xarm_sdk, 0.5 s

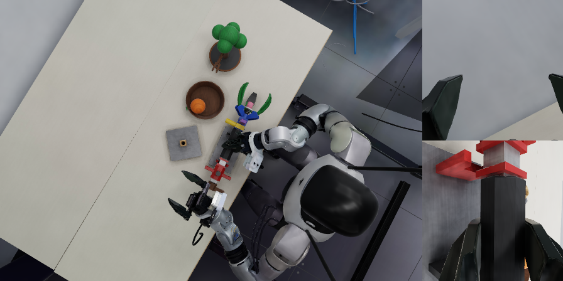R 254 23 89, 56 56 -61, 68 10 73, 32. L 310 186 268, 85 -14 50, 14 -86 -49, 75. Camera 293 65 1083, 2 -3 -100, -83 -56 0
right.set_servo_cartesian([253.5, 22.8, 89.2, 129.8, -19.0, 119.7])
right.set_gripper_position(331)
left.set_servo_cartesian([309.8, 185.8, 268.0, -44.2, -45.7, -135.9])
left.set_gripper_position(788)

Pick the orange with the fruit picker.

right.set_servo_cartesian([250.5, 23.0, 89.3, 130.6, -19.1, 119.6])
right.set_gripper_position(213)
left.set_servo_cartesian([309.8, 185.8, 268.0, -44.3, -45.7, -135.8])
left.set_gripper_position(799)
